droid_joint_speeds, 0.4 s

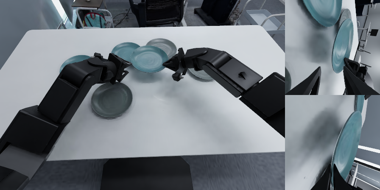R joints -40 28 50 -76 62 27 -36, 643 -79 75, 35 76 -55, 25 49 83, 4. L joints 23 -23 -28 103 111 53 -19, 593 92 108, 60 -58 -55, 39 -39 84, 40. Torso joints 74. Base. Camera 219 27 518, 50 0 -86, 0 -100 0

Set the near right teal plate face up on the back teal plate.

[0.00, 0.00, 0.00, 0.00, 0.00, 0.00, 0.00, 1.00, 0.04, 0.09, -0.04, -0.13, -0.06, -0.04, 0.01, 0.64, 0.000, 0.000, 0.000, 0.000]
